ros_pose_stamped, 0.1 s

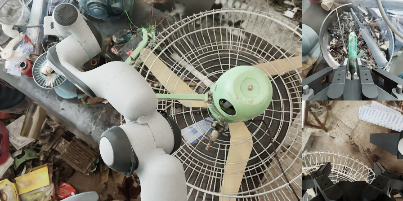R 336 -304 318, 1 -1 -100, -100 -1 -1, 85. L 740 725 119, 21 34 -92, 97 0 22, 16. Camera 260 234 1140, 21 16 -96, 5 -99 -15
right_pose: {position: {x: 0.3358, y: -0.3040, z: 0.3178}, orientation: {x: -0.711, y: 0.704, z: -0.009, w: 0.001}}
right_gripper: {position: 0.0849}
left_pose: {position: {x: 0.7404, y: 0.7251, z: 0.1186}, orientation: {x: -0.678, y: -0.707, z: -0.199, w: 0.042}}
left_gripper: {position: 0.0157}

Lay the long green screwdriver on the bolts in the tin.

left_pose: {position: {x: 0.7471, y: 0.7360, z: 0.0939}, orientation: {x: -0.660, y: -0.721, z: -0.207, w: 0.050}}
left_gripper: {position: 0.0000}
